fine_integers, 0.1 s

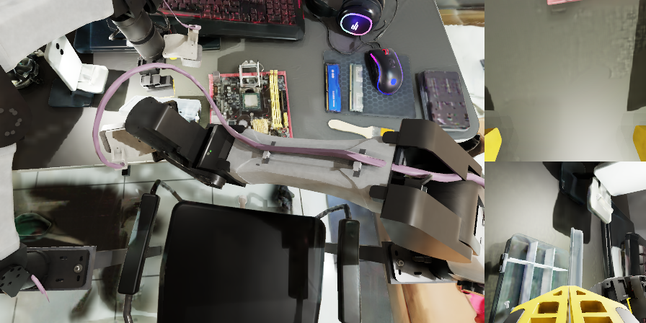R 285 187 87, 57 65 -50, 64 3 77, 0. L 435 159 26, 2 -19 -98, -100 -1 -2, 94. Camera 53 -1 559, 28 -1 -96, -2 -100 1
28476,18680,8727,14819,21655,15033,0,43475,15935,2612,21380,-21236,2159,9440

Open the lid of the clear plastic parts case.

28198,18671,8036,14814,21912,14755,0,43001,16219,1917,21328,-21340,1761,9440
